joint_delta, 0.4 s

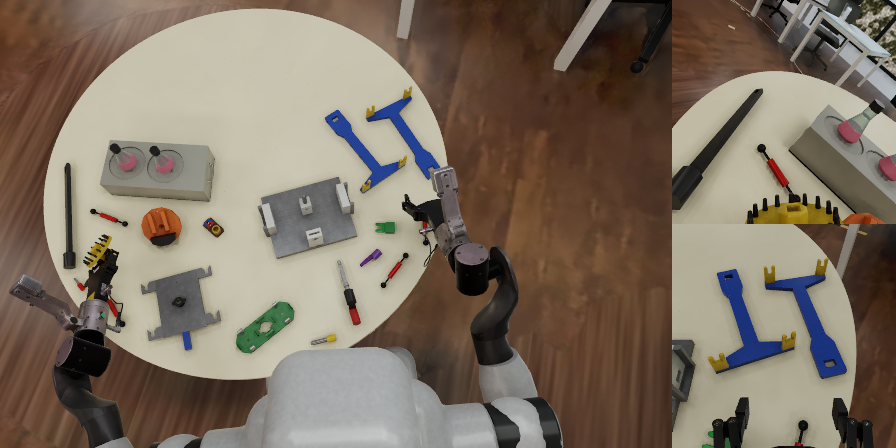R joints -6 18 -2 -126 24 61 -8, 467 -228 140, 82 11 -56, 14 -99 2, 71. L joints 27 30 -29 -100 -72 26 3, 430 497 76, 90 8 -42, 32 -78 53, 24. Camera 63 -4 1176, 33 -2 -94, -11 -99 -2

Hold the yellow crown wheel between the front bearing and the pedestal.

L456503580455435513508476
